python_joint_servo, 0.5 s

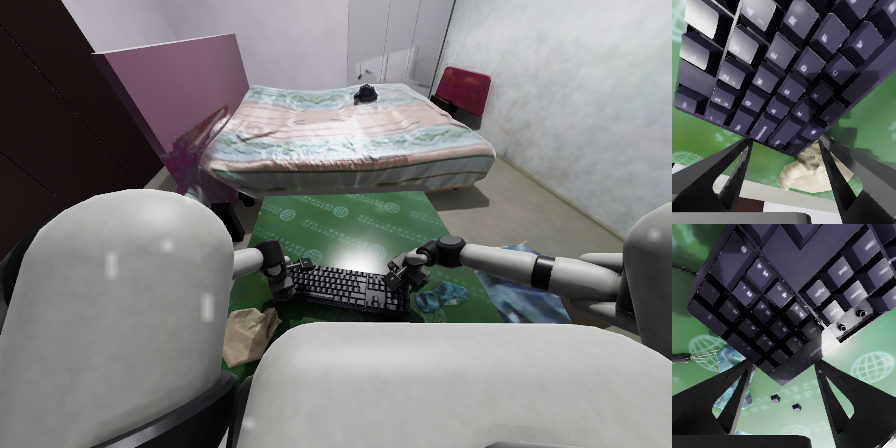R joints -28 52 -60 -103 -39 5 -63, 410 -163 64, -4 6 -100, 80 60 1, 76. L joints -25 56 -58 -109 2 58 -35, 389 245 57, 1 1 -100, -90 -43 -2, 81. Torso joints 398. Base. Camera 63 57 695, 71 1 -71, 1 -100 -1
right.servo_j([-0.496, 0.911, -1.047, -1.805, -0.686, 0.093, -1.093])
right.gripper.move(0.076)
left.servo_j([-0.438, 0.986, -1.006, -1.903, 0.031, 1.020, -0.610])
left.gripper.move(0.081)
torso.move(0.398)
base.move(0.000, 0.000, 0.000)

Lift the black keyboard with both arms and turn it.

right.servo_j([-0.434, 1.024, -1.089, -1.971, -0.584, 0.305, -1.009])
right.gripper.move(0.071)
left.servo_j([-0.529, 0.941, -1.065, -1.782, -0.123, 0.839, -0.768])
left.gripper.move(0.076)
